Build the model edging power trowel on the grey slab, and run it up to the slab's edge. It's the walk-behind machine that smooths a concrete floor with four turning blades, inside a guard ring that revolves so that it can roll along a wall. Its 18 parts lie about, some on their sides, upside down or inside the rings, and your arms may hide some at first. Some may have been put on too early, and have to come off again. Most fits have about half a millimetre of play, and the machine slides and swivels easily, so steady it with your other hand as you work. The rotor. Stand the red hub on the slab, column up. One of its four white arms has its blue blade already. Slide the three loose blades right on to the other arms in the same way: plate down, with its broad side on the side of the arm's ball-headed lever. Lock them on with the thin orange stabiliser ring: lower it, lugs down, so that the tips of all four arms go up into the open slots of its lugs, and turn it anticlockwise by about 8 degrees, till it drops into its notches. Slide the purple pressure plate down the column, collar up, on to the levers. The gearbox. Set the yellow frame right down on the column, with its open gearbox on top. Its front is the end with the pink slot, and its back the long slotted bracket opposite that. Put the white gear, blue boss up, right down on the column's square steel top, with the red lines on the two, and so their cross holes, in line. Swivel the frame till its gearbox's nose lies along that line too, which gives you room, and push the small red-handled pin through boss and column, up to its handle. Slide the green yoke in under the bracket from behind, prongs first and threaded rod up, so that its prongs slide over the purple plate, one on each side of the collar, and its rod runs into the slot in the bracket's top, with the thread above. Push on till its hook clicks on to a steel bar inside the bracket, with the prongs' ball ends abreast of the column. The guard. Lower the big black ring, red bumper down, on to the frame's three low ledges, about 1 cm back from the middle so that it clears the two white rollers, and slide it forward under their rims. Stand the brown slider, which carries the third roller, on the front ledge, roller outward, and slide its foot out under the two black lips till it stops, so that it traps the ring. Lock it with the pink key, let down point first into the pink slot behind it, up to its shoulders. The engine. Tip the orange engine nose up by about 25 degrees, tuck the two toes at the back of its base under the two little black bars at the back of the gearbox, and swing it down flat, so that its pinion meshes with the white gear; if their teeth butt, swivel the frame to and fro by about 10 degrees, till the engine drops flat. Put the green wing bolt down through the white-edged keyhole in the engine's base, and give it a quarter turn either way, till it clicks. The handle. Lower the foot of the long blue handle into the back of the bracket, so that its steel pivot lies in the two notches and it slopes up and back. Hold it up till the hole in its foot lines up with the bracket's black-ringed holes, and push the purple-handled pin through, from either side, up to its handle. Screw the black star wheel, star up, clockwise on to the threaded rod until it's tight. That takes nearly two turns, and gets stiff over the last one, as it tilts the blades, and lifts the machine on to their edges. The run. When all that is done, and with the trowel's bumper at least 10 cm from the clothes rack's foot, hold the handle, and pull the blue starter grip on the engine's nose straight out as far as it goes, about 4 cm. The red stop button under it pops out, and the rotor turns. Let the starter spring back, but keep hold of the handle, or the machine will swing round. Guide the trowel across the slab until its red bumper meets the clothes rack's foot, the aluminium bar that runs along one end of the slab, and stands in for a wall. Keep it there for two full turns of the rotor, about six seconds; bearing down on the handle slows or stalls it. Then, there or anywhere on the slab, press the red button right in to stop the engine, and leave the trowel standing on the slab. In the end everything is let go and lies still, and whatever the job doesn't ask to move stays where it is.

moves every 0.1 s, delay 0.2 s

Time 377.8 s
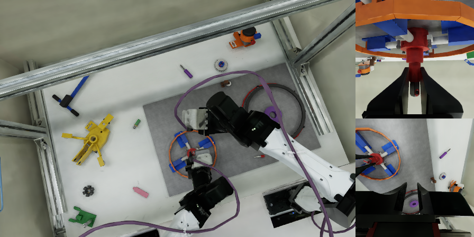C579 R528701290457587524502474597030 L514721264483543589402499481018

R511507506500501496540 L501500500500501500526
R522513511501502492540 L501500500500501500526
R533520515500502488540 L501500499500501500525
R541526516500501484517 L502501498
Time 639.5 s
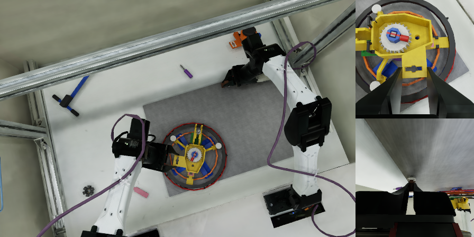C579 R549734332473596496517501401012 L497715255545589491478501402037

R500494500
R500489500
R499483499500499500490
R498476497501498500490
R493466493504494499490
R489458490507490499490
R483445483512483498490
R477430479516478499490
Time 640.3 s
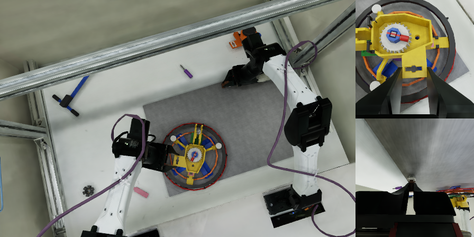C579 R549733331474596494518499402012 L497715255545589491478501402037

R476421476519476499490
R479422474520475499490
R484430472519475498490
R488437471518474497490
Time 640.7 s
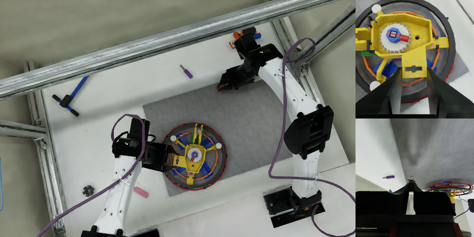C579 R541720324476597499537508407012 L497715255545589491478501402037

R491444469516474495490
R492447468516474495490
R494448467516474495490
R495446467517473496490
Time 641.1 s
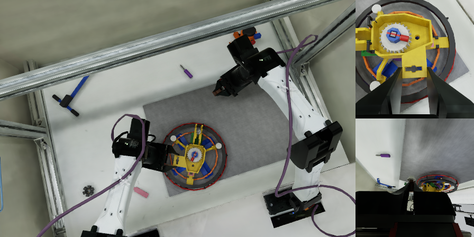C579 R535707315477597506558518421012 L497715255545589491478501402037

R498446467518473497490
R499447468518473497490
R501451468518473497490
R502455468517473496490
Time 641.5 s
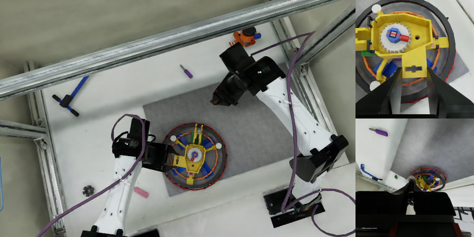C579 R532696305479597511577524441012 L497715255545589491478501402037

R504459468516473495490
R505462468516474495490
R507464469516474495490
R508463470516474495490
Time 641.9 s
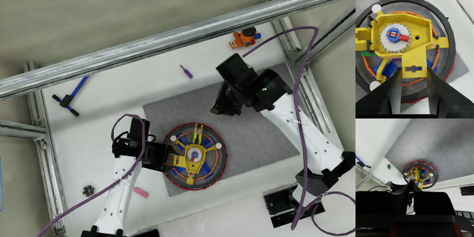C579 R530687294478596516590526466012 L497715255545589491478501402037

R510466471516473495490
R511470472515473494490
R511472474515473494490
R512474475515473493490
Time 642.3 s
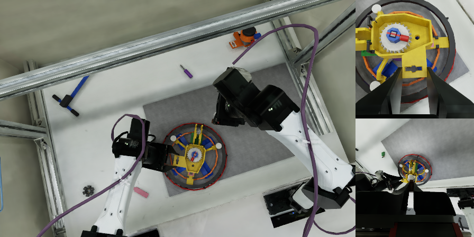C579 R530680285477595521597525493012 L497715255545589491478501402037

R512476476515474493490
R513477478515474493490
R513478479515474494490
R513480482514475494490
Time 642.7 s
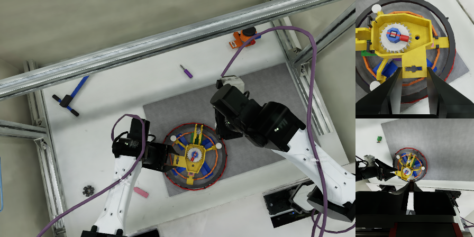C579 R530675276476594525596519521012 L497715255545589491478501402037

R512483488512481495490
R510484491511482496490
R510486493510484496490
R509487492510484496490
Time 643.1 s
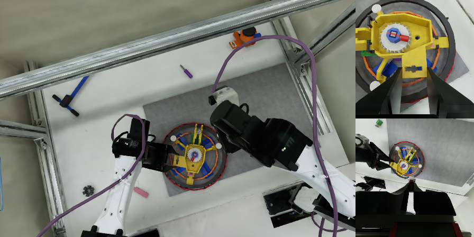C579 R532672270475593527589511544012 L497715255545589491478501402037

R508487493509487497490
R508486494509487498490
R508486494509487498490
R508486494510486497490
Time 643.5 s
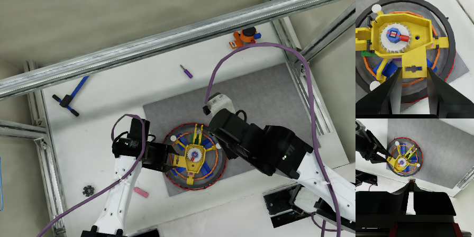C579 R532672267476593528582505557012 L497715255545589491478501402037

R507487494509487498490
R507487497507491499490
R507488500506495500490
R506488502505498501490
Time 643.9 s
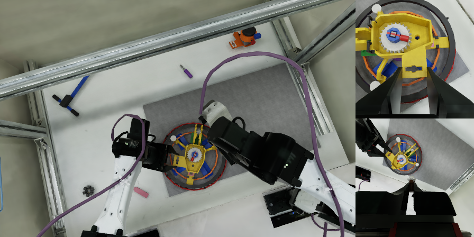C579 R533671265475593528574499567012 L497715255545589491478501402037

R505488502505499502490
R505488502505500502490
R504489501504500502490
R503491501503500502490
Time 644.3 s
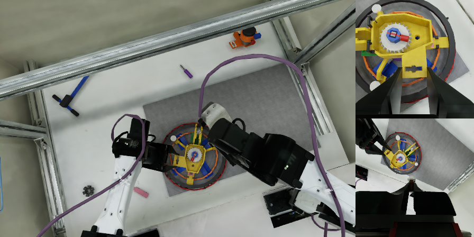C579 R534671265476593529573497569012 L497715255545589491478501402037

R500494500
R498497501
R498498501
R498499501
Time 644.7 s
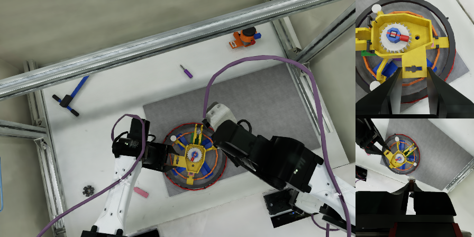C579 R535668265475591532573496569012 L497715255545589491478501402037

R498501501
R498502500
R498502500
R498502500
R499501500
R498501500
R499501500
R499502500
R499503500
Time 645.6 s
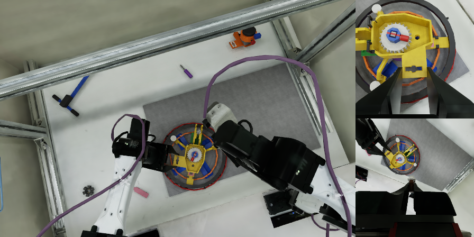C579 R535667265474591532572496569012 L497715255545589491478501402037

R499502500
R499502500
R499502500
R499502500
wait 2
R500500496503493498490
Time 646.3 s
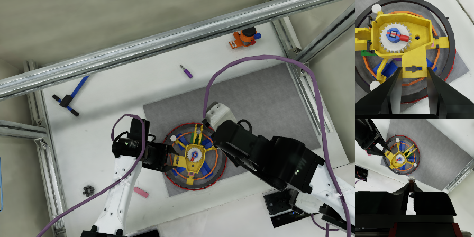C579 R535668265474591532572496569012 L497715255545589491478501402037

R500500491505485495490
R500500488507479493490
R502501489509475491490
R504502491509475490490
R505502493510474489490
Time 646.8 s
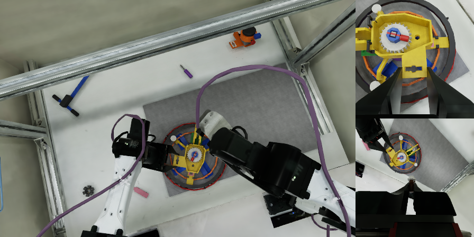C579 R533668262473591531563492578012 L497715255545589491478501402037

R504500494510474490490
R503501494510474490490
R502503495510474489490
R501504495510474489490
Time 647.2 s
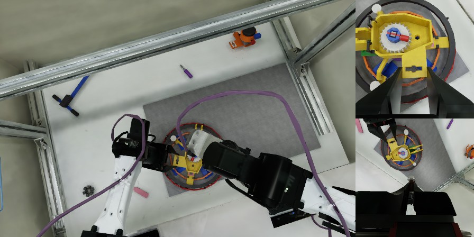C579 R532669258474592530540482590012 L497715255545589491478501402037

R499506496509474489490
R497508497509474489490
R494510497508474489490
R492512498508474488490
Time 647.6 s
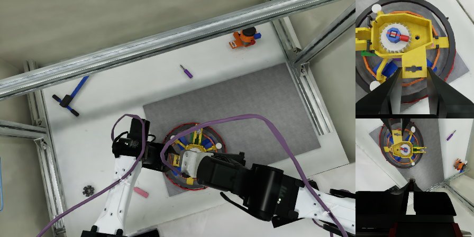C579 R531671255475592530514473595012 L497715255545589491478501402037

R489514498508474488490
R487518498508473487490
R487520497507473487490
R486521497507473487490
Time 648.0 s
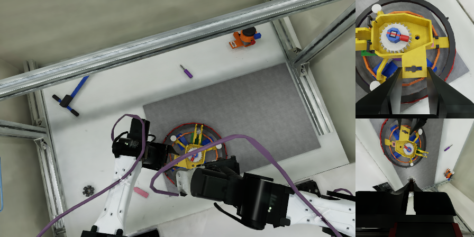C579 R529673252477593529487468594012 L497715255545589491478501402037

R485521497507474487490
R485523497506474487490
R485525496506474486490
R485527496505474486490
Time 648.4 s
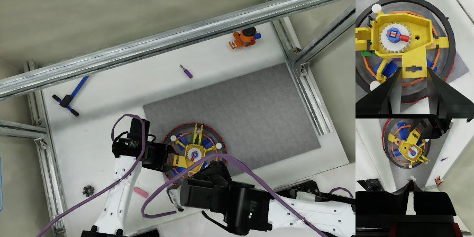C579 R524679250481594528459467585012 L497715255545589491478501402037

R485528495505474486490
R485529494505474486490
R486532494504474485490
R486533493504474485490
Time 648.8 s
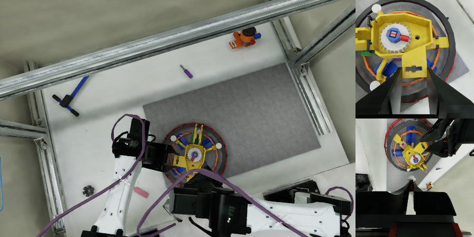C579 R519686247486595527436471571012 L497715255545589491478501402037

R487536493503474484490
R489538493503474484490
R490542493502474483490
R492544493501475483490
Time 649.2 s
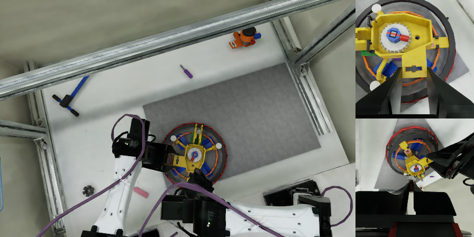C579 R515696244493596526417480553012 L497715255545589491478501402037

R495533496501482487490
R498530497500485488490
R500526497500487490490
R502520498500490491490
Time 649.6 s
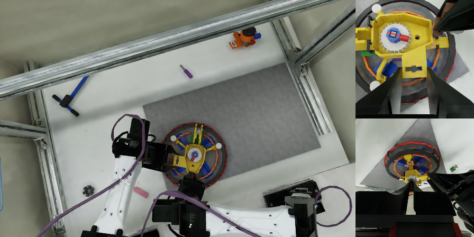C579 R511707242500597525406491534012 L497715255545589491478501402037

R504521499500492492490
R505520500500495493490
R507520502500497495490
R507519502500498496490
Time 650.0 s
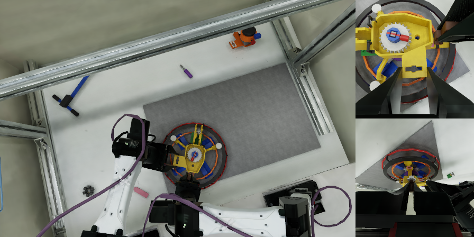C579 R509712241503597525403496525012 L497715255545589491478502402037

R507518503500499496490
R506515503500499497490
R506515503500499497490
R507516503500500496490
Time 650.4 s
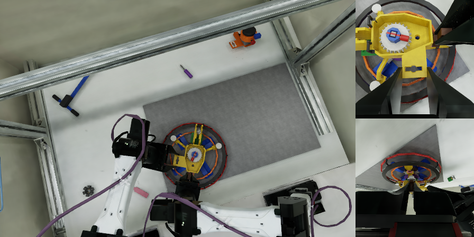C579 R509716241503597525403497524012 L497715255545589491478502402037

R508516503500500496490
R507513503500500496490
R508511503500500496490
R508508503500500496490
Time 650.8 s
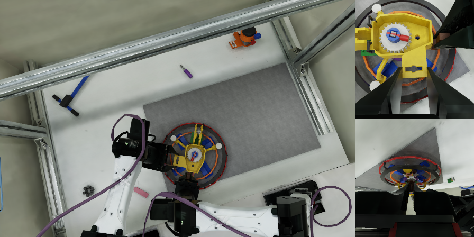C579 R509719241503597525403497524012 L497715255545589491478502402037

R509507502500500496490
R510506502500500496490
R510506502500499496490
R509505502500499496490
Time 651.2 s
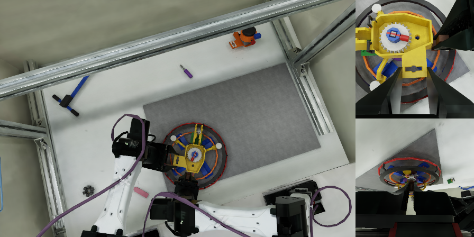C579 R509720241503597525403497524012 L497715255545589491478502402037

R505502502
R502499502
R502499502
R502499502
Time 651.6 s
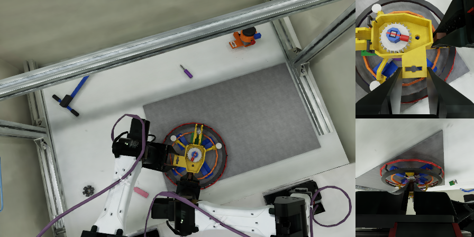C579 R511721241506597525403500523012 L497715255545589491478502402037

R502499502
R502499501
R502499501
hold
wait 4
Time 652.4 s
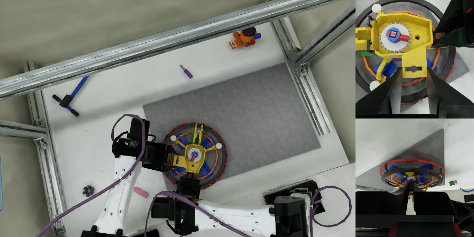C579 R511721241506597525403500522012 L497715255545589491478502402037

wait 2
R500501500
R500502501500499501490
R501505501
R501507501499497502490
R497504501499497504490
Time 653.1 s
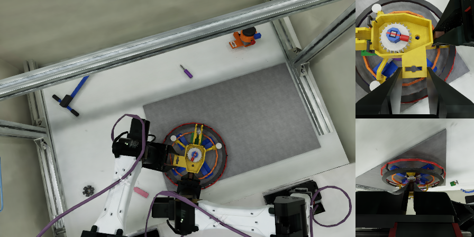C579 R512722241508596525403502522012 L497715255545589491478502402037

R497504500499497504490
R498504501499498504490
R498504500499498503490
R498504500
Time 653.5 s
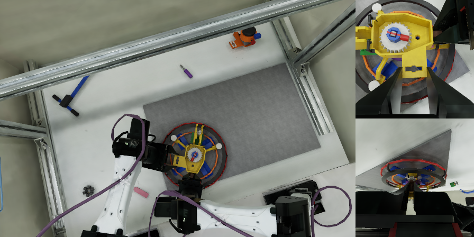C579 R513723242506596526402501520012 L497715255545589491478502402037

R498504500
R498504500
R498504500
R498504500
R498504500
R498504500
R498504500
R497504500499501501490
R497504500
R497504499
R497504500
R497504499
R497504499
R497504500
R497504500
R497504500
R498504500
R498503500
R497504499
R496504498
R496505497499501501490
R495505496
R495505496
R495505497
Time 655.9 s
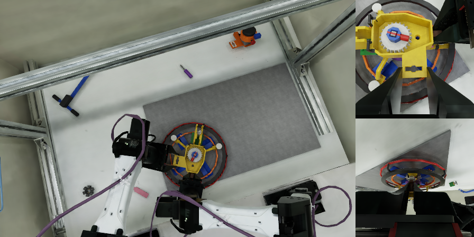C579 R513723242505596526402499519012 L497715255545589491478502402037

R495505496
R495505496
R495505496
R495505497
R495504497
R495504496
R495505496
R495505496
R494505496
R494505496
R494505496
R494505496
R494505496
R494505496
R494505496
R494505496
R494505496
R494505496
R494505496
R494505496
R494505495
R494505495
R493506493
R492506491499498501490
R491506489
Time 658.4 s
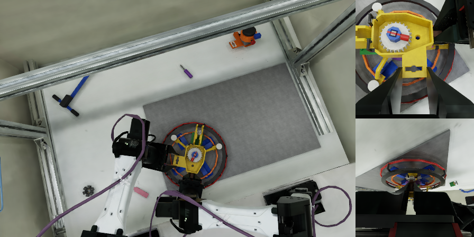C579 R512723242504596526402499520012 L497715256545589491478502402037

R491506487499497501490
R490506486499497501490
R490506486499497501490
R490506487498497501490
R491506487498497501490
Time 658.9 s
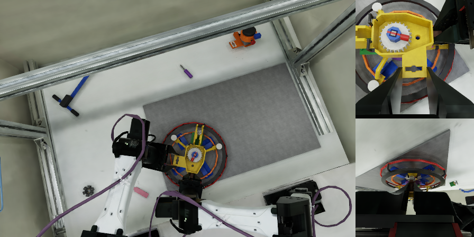C579 R512723242505596527402499520012 L497715256545589491478502402037

R491506486497497501490
R491506487497497501490
R491506487498497501490
R491506487498497501490
R491506486497497501490
R491506487497497501490
R491505488497498501490
R492505490497498501490
R494505492497499501490
R495505495497500501490
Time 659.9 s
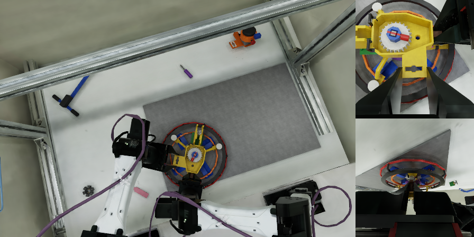C579 R512723242505596527402499520012 L497715256545589491478502402037

R495504495497500502490
R496504496497500502490
R496504496497500502490
R496504496497500501490
R496504496497500501490
R496504496497500502490
R496504496497500502490
R496504496497500502490
R496504496497500501490
R496504496497500501490
R496504496497500502490
R495505496497500502490
R495505496497501502490
R495505496497501502490
R495505496497501502490
R495505496497501502490
R495505496497501502490
R495505496497501502490
R495505496497501502490
R495505496497501502490
R495505496497501502490
R495505496497501502490
R494505496497501502490
R494505496497501502490
R494505496497501502490
R494505496497501502490
R494505496497501502490
R494505496497501502490
R494505496497501502490
R494505496497501502490
R494505496497501502490
R494505496497501502490
R494505496497501502490
R494506496497501501490
R494506495497500501490
R493506494497500501490
R493506492497499501490
R492506490497499501490
R491506487497498501490
R490506485497497501490
R490506484497497501490
R490506484497497502490
R490506484497497502490
R490506484497497502490
